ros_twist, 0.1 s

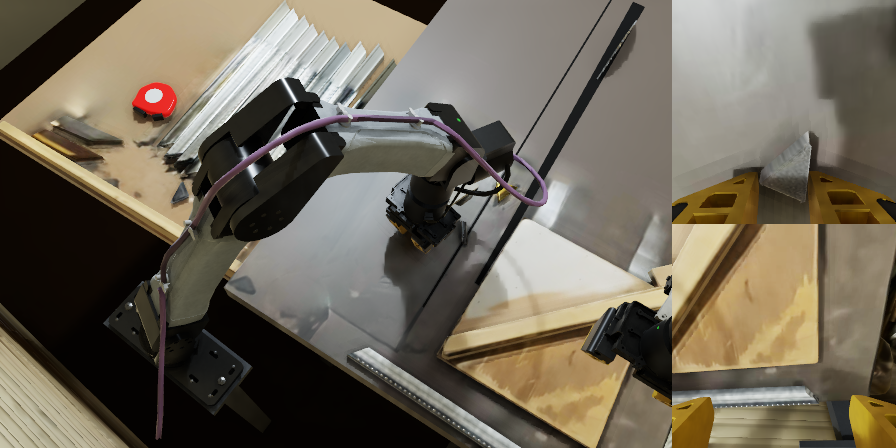R 282 -177 148, -1 -1 -100, 1 -100 1, 65. L 338 134 13, -6 2 -100, -16 -99 -1, 21. Camera -15 14 817, 33 25 -91, 59 -80 -1

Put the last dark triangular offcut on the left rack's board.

right_twist: {linear: {x: 0.000, y: 0.000, z: 0.000}, angular: {x: 0.00, y: 0.00, z: 0.00}}
right_gripper: {position: 0.065}
left_twist: {linear: {x: -0.043, y: 0.105, z: 0.045}, angular: {x: -0.03, y: -0.07, z: -0.01}}
left_gripper: {position: 0.000}
